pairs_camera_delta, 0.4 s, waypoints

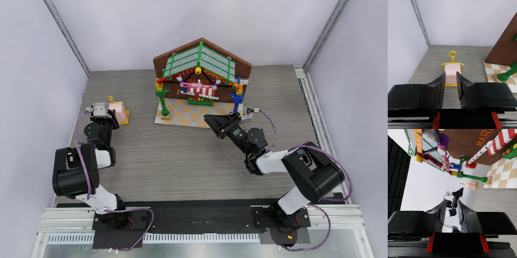R 54 -40 891, -64 -72 26, 2 32 95, 29. L -352 -75 1013, -8 -85 51, 100 -8 1, 27. Camera 966, -2 -50 -87

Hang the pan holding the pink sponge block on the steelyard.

R: rotation rx=+0.0 ry=-0.1 rz=+0.0 grip=-1 | L: position x=+2 y=-13 z=+4 rotation rx=+0.7 ry=-0.2 rz=+1.2 grip=+1
